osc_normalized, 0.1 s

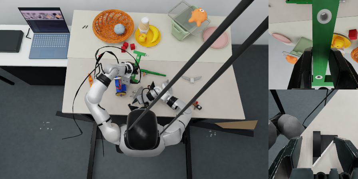R 181 26 38, -43 74 -51, 87 50 0, 48. L 373 28 198, 48 -47 -74, 42 87 -27, 20. Camera -37 39 1046, 31 0 -95, 1 -100 1

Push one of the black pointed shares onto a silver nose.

[-0.008, 0.007, -0.018, -0.009, -0.002, 0.002, 0.28, 0.000, 0.000, 0.000, 0.000, 0.000, 0.000, 1.00]
